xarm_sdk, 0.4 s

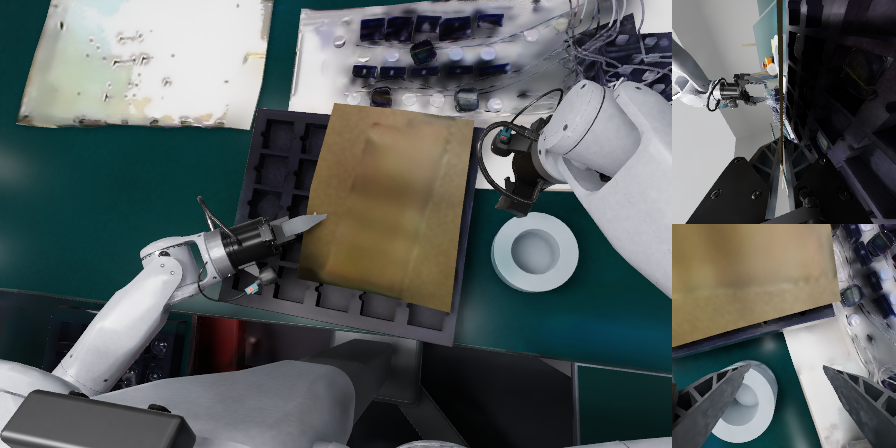R 370 -284 125, 8 23 -97, 94 -33 0, 82. L 289 15 136, 45 -86 -22, 4 27 -96, 2. Camera 166 -196 879, 14 23 -96, 10 -97 -22
right.set_servo_cartesian([370.0, -284.1, 124.7, -179.7, -13.9, 70.6])
right.set_gripper_position(842)
left.set_servo_cartesian([288.6, 15.5, 136.3, -103.1, 9.3, -154.5])
left.set_gripper_position(24)

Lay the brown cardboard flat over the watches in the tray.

right.set_servo_cartesian([369.9, -284.3, 124.5, -179.7, -13.9, 70.5])
right.set_gripper_position(845)
left.set_servo_cartesian([294.2, 9.7, 133.9, -103.2, 9.4, -154.4])
left.set_gripper_position(0)
